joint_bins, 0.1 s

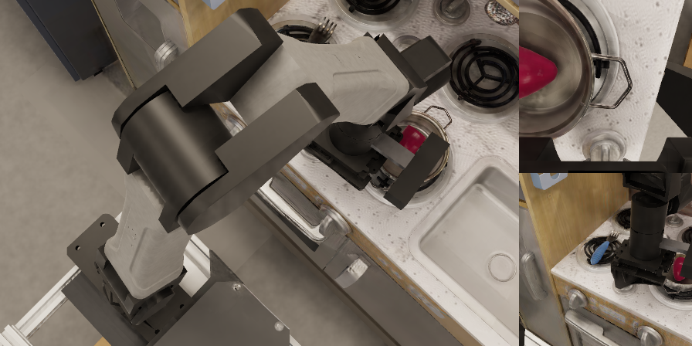R joints -10 111 60 -41 0 73, 296 -10 27, -4 0 -100, -99 -12 3, 36. Camera 61 -137 824, 18 17 -97, 70 -71 0

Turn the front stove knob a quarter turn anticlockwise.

128 128 128 128 128 128 124
